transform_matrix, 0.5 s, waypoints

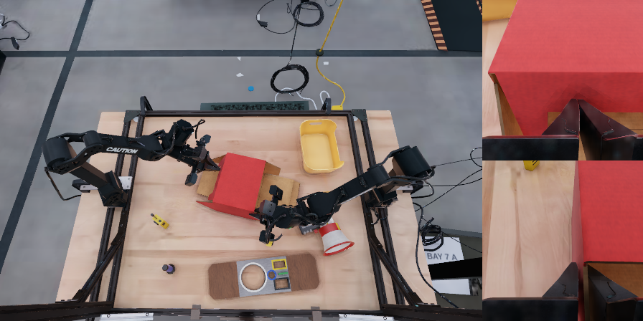R -70 -26 88, 19 78 -60, 97 -23 0, 3. L 86 99 101, -20 -82 -54, -97 24 0, 0. Camera -299 -2 1032, 41 2 -91, 0 -100 -2
right matrix: 0.137 0.973 0.187 -0.070 0.580 -0.231 0.781 -0.026 0.803 0.001 -0.595 0.088; gripper: 0.003
left matrix: -0.125 -0.971 -0.205 0.086 -0.521 0.240 -0.819 0.099 0.844 0.004 -0.536 0.101; gripper: 0.000

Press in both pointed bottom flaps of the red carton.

right matrix: 0.137 0.973 0.187 -0.070 0.580 -0.232 0.781 -0.026 0.803 0.001 -0.596 0.088; gripper: 0.000
left matrix: -0.111 -0.972 -0.207 0.101 -0.512 0.234 -0.826 0.126 0.852 0.014 -0.524 0.092; gripper: 0.039
